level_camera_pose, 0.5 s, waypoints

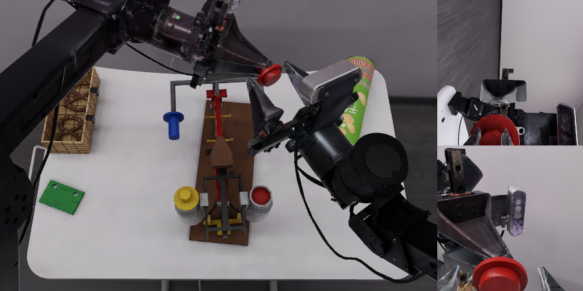R 71 525 343, -53 -6 84, 82 21 53, 61. L 58 523 361, 94 20 -29, 23 -97 6, 16. Camera 866, 0 91 42, 100 0 0
R518631336447494584582521553061 L514631340594520471523403506016

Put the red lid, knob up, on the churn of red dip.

R522632330447494584582521553062 L514631340594520471522403506000
